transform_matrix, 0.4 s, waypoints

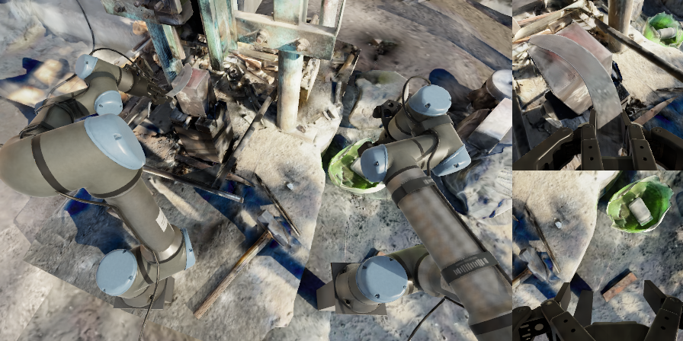R 363 -393 463, 14 3 -99, 19 -98 0, 88. L 652 338 414, 35 -53 -77, -83 -55 0, 30. Camera -128 -26 1249, 48 1 -88, 2 -100 0
right matrix: 0.972 0.190 0.135 0.363 0.188 -0.982 0.028 -0.393 0.138 -0.001 -0.990 0.463; gripper: 0.088
left matrix: 0.423 -0.834 0.355 0.652 -0.640 -0.552 -0.534 0.338 0.641 -0.001 -0.767 0.414; gripper: 0.030

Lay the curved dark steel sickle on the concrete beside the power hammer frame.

right matrix: 0.972 0.189 0.137 0.364 0.187 -0.982 0.028 -0.394 0.140 -0.002 -0.990 0.464
left matrix: 0.420 -0.837 0.351 0.622 -0.640 -0.547 -0.539 0.328 0.643 0.002 -0.765 0.431; gripper: 0.000
